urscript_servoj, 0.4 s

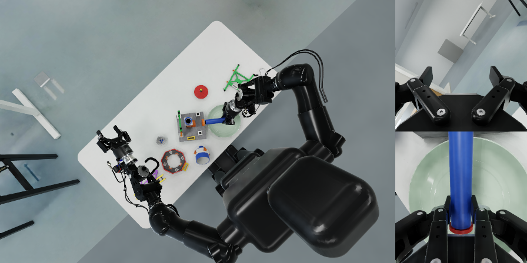R joints 84 -25 -40 83 102 -18 -15, 310 -139 54, -3 39 -92, 80 -54 -25, 29. L joints -46 23 -35 -40 -11 -14 -20, 645 321 264, 99 -11 0, -6 -56 -83, 88. Camera 274 85 1173, 8 -6 -99, -69 -73 -1
servoj([1.4689, -0.4343, -0.6989, 1.4477, 1.7746, -0.3214, -0.2690]) # right
rq_move(171) # right
servoj([-0.8040, 0.4027, -0.6180, -0.6980, -0.1996, -0.2446, -0.3411]) # left
rq_move(0) # left

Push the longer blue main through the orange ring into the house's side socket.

servoj([1.4656, -0.4263, -0.6940, 1.4336, 1.7833, -0.3237, -0.2753]) # right
rq_move(181) # right
